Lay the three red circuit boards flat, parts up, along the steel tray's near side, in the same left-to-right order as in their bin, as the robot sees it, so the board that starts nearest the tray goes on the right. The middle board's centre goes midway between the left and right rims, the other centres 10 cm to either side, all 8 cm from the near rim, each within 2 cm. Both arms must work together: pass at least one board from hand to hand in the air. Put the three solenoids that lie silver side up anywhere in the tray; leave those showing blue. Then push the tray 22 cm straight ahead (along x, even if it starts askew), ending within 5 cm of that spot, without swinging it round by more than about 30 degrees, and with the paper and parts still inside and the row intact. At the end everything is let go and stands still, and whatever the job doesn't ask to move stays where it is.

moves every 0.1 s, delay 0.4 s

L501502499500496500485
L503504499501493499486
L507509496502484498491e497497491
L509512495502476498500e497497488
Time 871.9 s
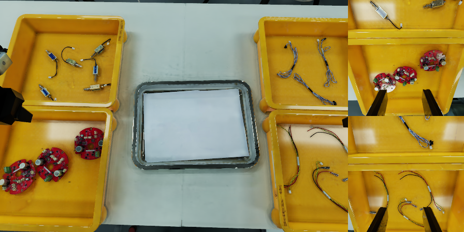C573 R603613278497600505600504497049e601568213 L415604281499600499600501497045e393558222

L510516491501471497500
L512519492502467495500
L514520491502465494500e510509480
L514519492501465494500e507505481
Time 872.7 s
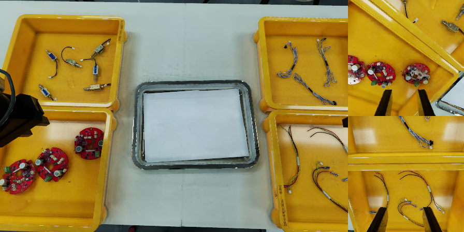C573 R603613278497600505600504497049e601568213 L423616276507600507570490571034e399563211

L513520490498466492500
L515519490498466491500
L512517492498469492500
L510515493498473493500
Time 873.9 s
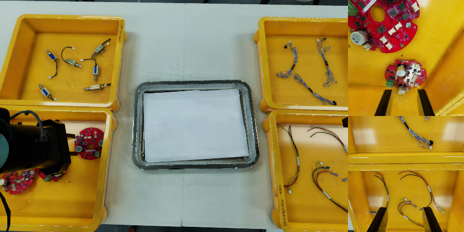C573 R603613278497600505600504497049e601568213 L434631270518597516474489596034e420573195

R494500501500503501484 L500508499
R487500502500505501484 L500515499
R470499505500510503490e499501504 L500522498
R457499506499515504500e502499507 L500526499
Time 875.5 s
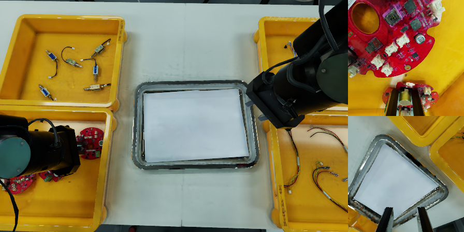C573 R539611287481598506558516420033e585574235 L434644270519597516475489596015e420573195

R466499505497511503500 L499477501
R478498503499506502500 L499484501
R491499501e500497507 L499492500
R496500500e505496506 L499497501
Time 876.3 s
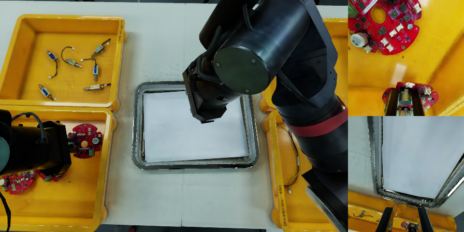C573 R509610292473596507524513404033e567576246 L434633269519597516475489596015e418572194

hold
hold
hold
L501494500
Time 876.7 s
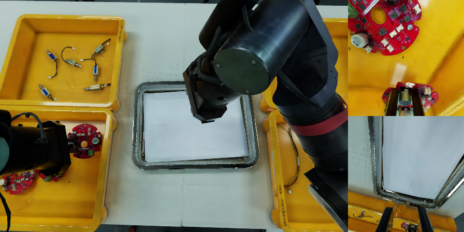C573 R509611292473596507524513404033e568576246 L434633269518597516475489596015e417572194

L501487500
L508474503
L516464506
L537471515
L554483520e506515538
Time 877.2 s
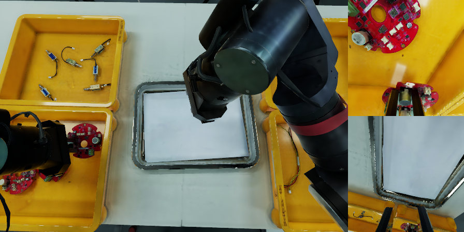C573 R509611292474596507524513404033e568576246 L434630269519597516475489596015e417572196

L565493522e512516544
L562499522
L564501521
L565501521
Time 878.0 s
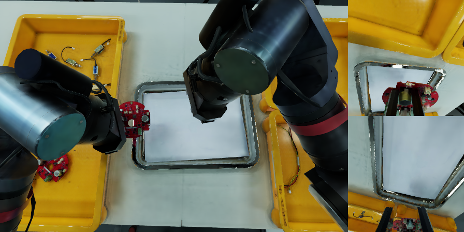C573 R509611292474596507524513404033e568576246 L477620283519597516474489596015e430581222

L510500504e500498512
L504499502e495498509
hold
hold
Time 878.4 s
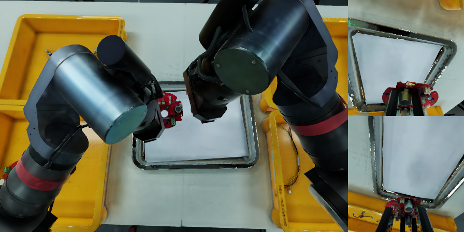C573 R509611292474596507524513404033e568576246 L489620287518597516475489596015e435582232

hold
R496504499
R492508497500501500500
R488513495
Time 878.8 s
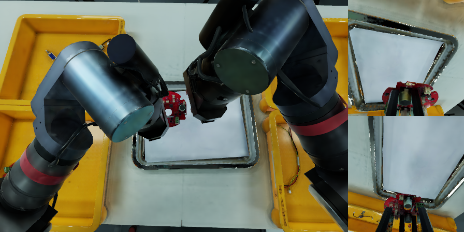C573 R509611292474596507524513404033e568576246 L490620287519597516475489596015e435581234

R486517494499501500500e506496506
R490516496e511493510
R498512499
R499506499500500500468
R500502500500500500468
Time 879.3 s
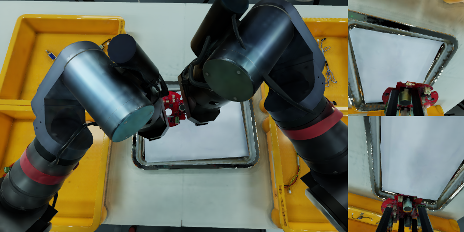C573 R504616290473596507522513403033e568576246 L490620287519597516475489596015e435581234

R500501500500500500481
R500501500500500500486
R500501500500500500486
R500501500500500500486
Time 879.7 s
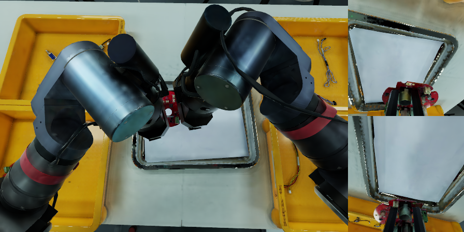C573 R504618290474596507522513403015e569575248 L490620287519597516475489596015e435581234

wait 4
L500500500500500500517
L500500500500500500517
L500500500500500500514
hold
hold
hold
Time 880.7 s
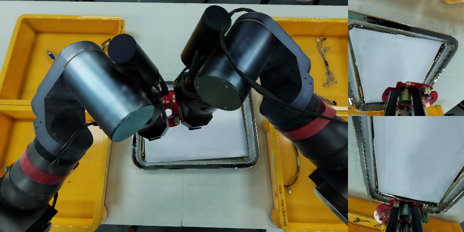C573 R504619290474596507522513403015e569575247 L490620287519597516475489596028e435581234

hold
L498494499
L496488498
R504500499500496499490 L483484497501508501500e474491512
R509502499500492499490e517490511 L471484494502515503500e457485513
R525507499501483497490e530485512 L456491491505525507500
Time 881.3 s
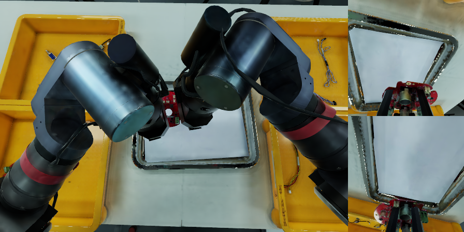C573 R504619290474596507522513403015e570575248 L489619287518597516475489596030e433581235

R539511499502475495490 L449497487506532508500
R549515497501470495490 L445503483505533509500
R555518496500466496490 L445505482504533509500e436454485
R554520496499465496490 L445505481504533508500e441447483
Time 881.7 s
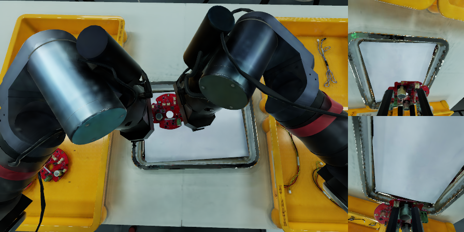C573 R508620289474596503536513408015e576572249 L479613284518597515499485599030e420575236

R547520496499465497490 L444505481504534509500
R536518497498465499490 L445506480503534509500
R530517498497465500490 L446506480503534508500
R520515499497466502490 L445505480503534508500
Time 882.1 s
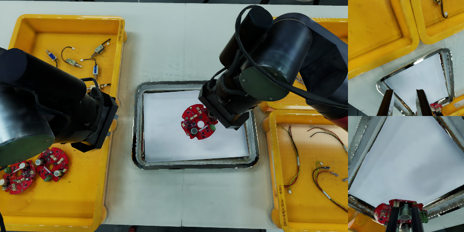C573 R528626287479598492577511438015e588565251 L458614278515598515550480584030e397559230

R514514500497468502490 L444506479502533509500
R507517501498481501490 L444506479501533509500e490434498
R502520501499492500490 L445506479501534508500e498436509
R501517500500497500514 L453513482501533507500
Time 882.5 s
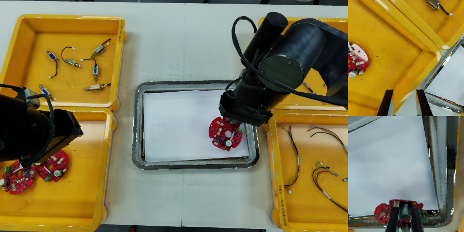C573 R540634285485597479598512487015e592561253 L436616270512598514587483546030e382533224

R500511500500500500514 L459520483500534508500
R501506500500500499512 L473526489501530507500
R502503499 L484528494501526505500
L496523499501517502500
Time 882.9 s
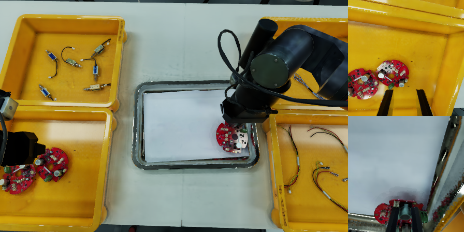C573 R541640285488596475599513505016e590561256 L416619263508599513600492495030e378513223

L498516501500509502500
L500507501500504501500
L500502501
hold
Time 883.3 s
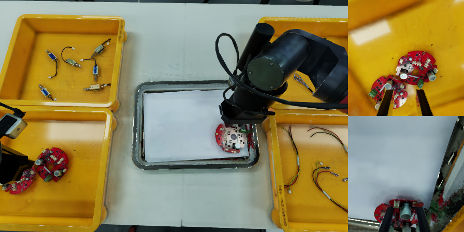C573 R541642285488596475599513505028e589562256 L407630260505599512591500458030e378515223

hold
hold
hold
hold
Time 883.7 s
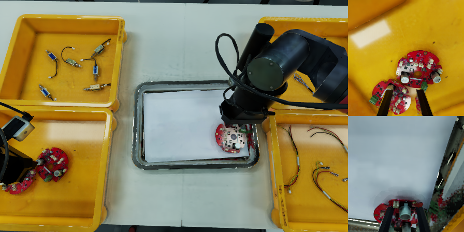C573 R541641285489596475599512505028e591561255 L407632260505599511589501455030e378521221

hold
R500493501 L500508500
R501485502 L500515500
R512471500506502498520 L501522500
R524462496512503495520 L501527501
R542462487513502494512 L501523500
R551463482511502495500 L501516500
R553470481508502496500 L500507501500500500469
R548476482507501497500e537466464 L500502500500500500469
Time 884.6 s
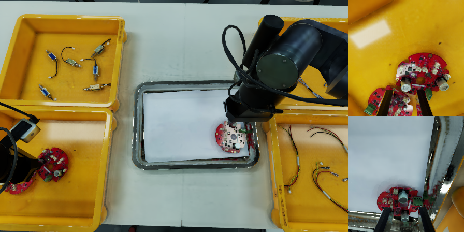C573 R546631285492598484600508503046e598556252 L407640260505599511589501455030e379527220

R533485485504501498500e524476472 L500500500500500500482
R520491490502501499500 L500500500500500500485
R509495495 L500500500500500500485
R503498497 L500500500500500500485
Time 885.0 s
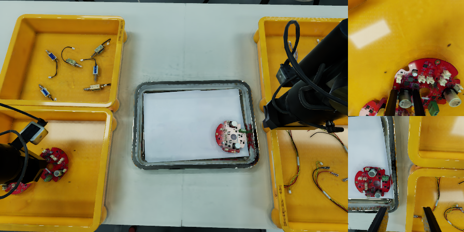C573 R566618278498600498600502502048e614544242 L408644260505599511589501455015e380532218

L500495500
L500490500
L499480500
L499472499
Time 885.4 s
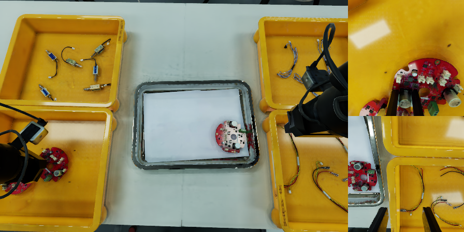C573 R571616276499600500600501501048e619538236 L408644260505599512589501455015e380531219

L499477500
L499485499
L500492499
L500497500
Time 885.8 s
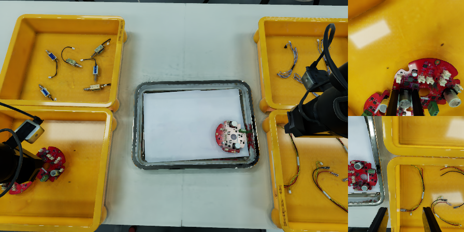C573 R571616275499600500600501501048e619538236 L408637260505599512589501455015e379526220

hold
hold
L500492500
L500485500
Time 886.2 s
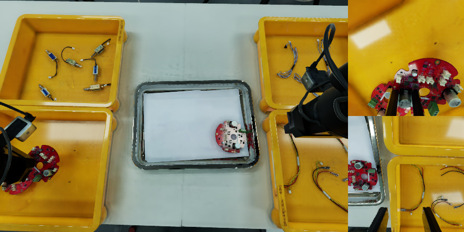C573 R571616275499600500600501501048e619538235 L408633260505599512589501454015e378519222

L516478503
L533474506
L552479511
L562487515
L572494516
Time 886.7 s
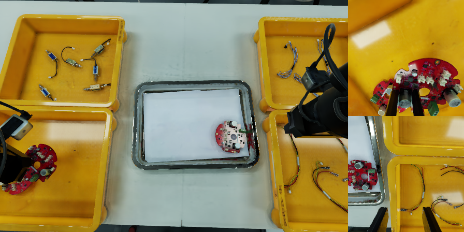C573 R571616275499600500600501501048e619538235 L410628260504599511590501455015e378519223

L572497517
L572498516
L572498515
L572498515e555556535
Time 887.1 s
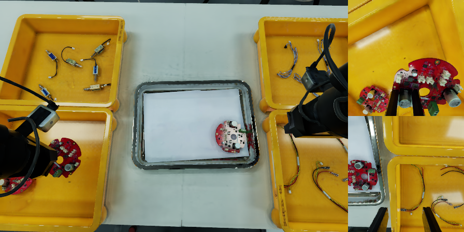C573 R571616275499600500600501501048e619538235 L436622265503599511589502455015e385537227

L571498515
L570500514
L569501514
L568508513e559511536
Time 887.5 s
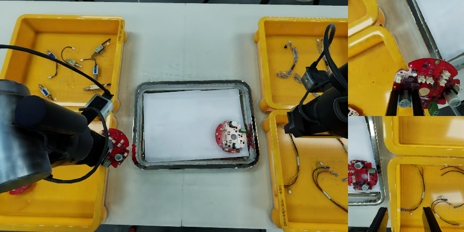C573 R571616275499600500600501501048e619538235 L461622270504599511589502455015e400560236

L567514513e558504532
L554528511
L543540508
L520540503
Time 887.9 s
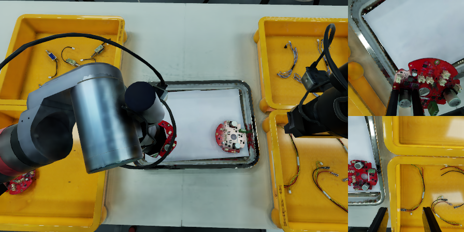C573 R571616275499600500600501501048e619538235 L490624275505599511590501455015e424573248

L507532500
L499522500500499500514e501500501
L500513498500500500514e500498503
L499505501500500501512
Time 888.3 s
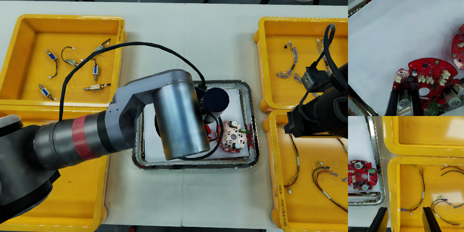C573 R571616275499600500600501501048e619538235 L507637278505599512589501454015e440574254

L499501501
hold
hold
hold
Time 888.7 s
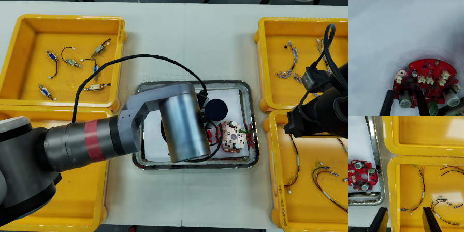C573 R571616275499600500600501501048e619538235 L507644278505599512589501455027e442575254

L500493500
L500486499
L491473498499495499500
L481462496497490498500
L461467492496489498506
